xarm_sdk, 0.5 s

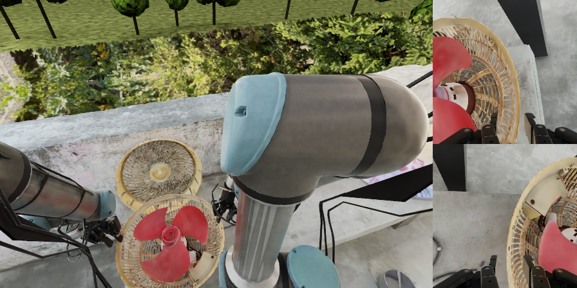R 304 -128 176, -15 28 -95, -2 96 29, 37. L 314 275 170, -23 -39 -89, -3 92 -39, 37. Camera -121 -1 937, 74 -17 -65, -23 -97 0
right.set_servo_cartesian([304.4, -128.5, 175.8, 163.2, -8.1, -176.3])
right.set_gripper_position(359)
left.set_servo_cartesian([314.4, 274.7, 169.9, -156.1, -12.8, 176.1])
left.set_gripper_position(363)

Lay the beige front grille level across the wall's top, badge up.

right.set_servo_cartesian([345.0, -117.9, 243.3, 165.8, -5.0, -151.9])
right.set_gripper_position(613)
left.set_servo_cartesian([353.5, 305.2, 223.5, -154.5, -27.3, 196.6])
left.set_gripper_position(607)
